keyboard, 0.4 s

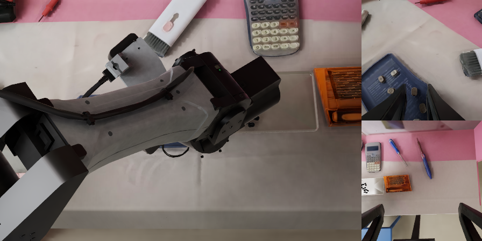R 360 532 281, 0 87 48, 100 2 -2, 98. L -85 803 319, -52 71 48, 70 3 71, 29. Camera 835, -3 94 34, 100 3 0

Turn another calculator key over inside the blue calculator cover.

L> f3
